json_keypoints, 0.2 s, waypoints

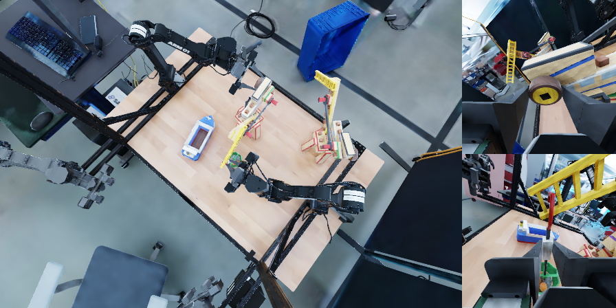R -128 -55 179, 4 97 -26, 93 6 36, 14. L 192 57 259, 20 -96 -22, -86 -6 -51, 51. Camera -271 -193 1109, 18 16 -97, 65 -76 0
{"right": {"points": [-132.3, -171.4, 209.2, -143.5, -56.5, 172.5, -112.0, -54.5, 184.5]}, "left": {"points": [168.4, 171.5, 284.7, 161.7, 54.5, 240.6, 222.9, 59.0, 277.0]}}

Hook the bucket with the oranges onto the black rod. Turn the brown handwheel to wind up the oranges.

{"right": {"points": [-134.1, -171.8, 205.8, -141.2, -56.6, 171.4, -122.1, -55.4, 177.3]}, "left": {"points": [168.6, 171.5, 284.6, 179.3, 55.8, 251.1, 205.3, 57.7, 266.5]}}
